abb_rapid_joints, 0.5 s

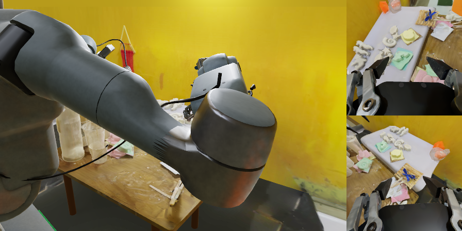R joints -22 20 -15 112 51 -41 -26, 517 -178 193, 49 53 -69, 80 -59 12, 85. L joints 12 -22 25 -109 -46 43 29, 523 169 178, 46 -50 -73, -83 -53 -16, 95. Camera -167 -687 540, 68 63 -37, 68 -73 1
T_ROB_R: MoveAbsJ [-21.9,20.3,-14.7,111.6,51.4,-41.4,-25.8], vmax, fine, tool0;
T_ROB_R: g_MoveTo 84.7;
T_ROB_L: MoveAbsJ [11.6,-22.0,25.2,-109.3,-45.9,43.2,29.2], vmax, fine, tool0;
T_ROB_L: g_MoveTo 95.2;

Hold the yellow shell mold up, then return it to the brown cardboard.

T_ROB_R: MoveAbsJ [14.2,35.7,-51.2,93.3,45.2,-41.5,-41.5], vmax, fine, tool0;
T_ROB_R: g_MoveTo 84.4;
T_ROB_L: MoveAbsJ [-16.4,-40.9,53.4,-89.2,-36.3,42.8,47.6], vmax, fine, tool0;
T_ROB_L: g_MoveTo 94.8;
